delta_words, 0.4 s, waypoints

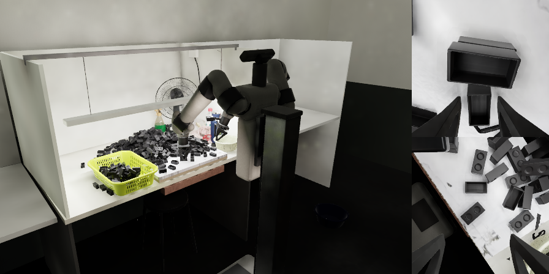R 65 635 1741, -42 91 -4, -12 -1 99, 68. L -130 737 1660, 1 100 -1, 15 -1 -99, 37. Camera 753, 0 34 94, 100 0 0

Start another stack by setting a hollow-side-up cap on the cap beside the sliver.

R left 9 down 4 near 1 tipaway 0 close 5 L right 0 close 5
